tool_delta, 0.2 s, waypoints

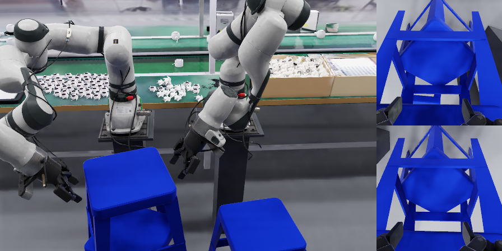R -46 860 1031, -52 83 -20, 35 -1 -94, 89. L -369 857 919, 53 82 20, -34 0 94, 89. Camera 891, 0 54 84, 100 0 0

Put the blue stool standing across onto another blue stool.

R508502539502497499501 L516492535501500499500
